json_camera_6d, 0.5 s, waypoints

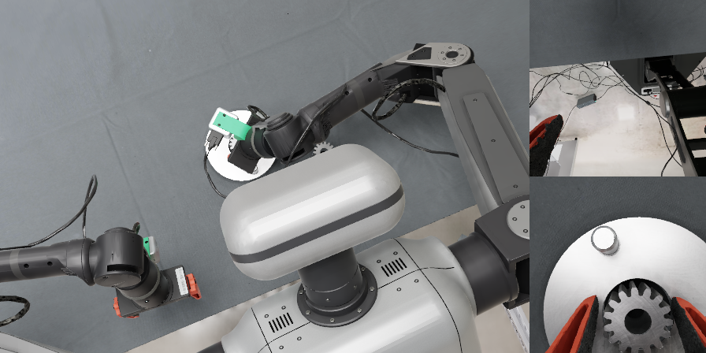R -45 -60 1326, -38 -2 93, 45 -88 16, 52. L -159 209 1131, 15 42 90, 95 -30 -2, 97. Camera 1316, 0 -18 -98
{"right": {"position": [-0.045, -0.060, 1.326], "rotation": [-0.809, -0.478, -0.342, 0.451, -0.878, 0.162], "gripper": 0.052}, "left": {"position": [-0.159, 0.209, 1.131], "rotation": [-0.266, -0.856, 0.443, 0.953, -0.304, -0.015], "gripper": 0.097}}

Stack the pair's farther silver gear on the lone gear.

{"right": {"position": [-0.045, -0.068, 1.283], "rotation": [-0.809, -0.480, -0.338, 0.453, -0.877, 0.161], "gripper": 0.052}, "left": {"position": [-0.159, 0.209, 1.131], "rotation": [-0.266, -0.856, 0.443, 0.953, -0.304, -0.016], "gripper": 0.097}}
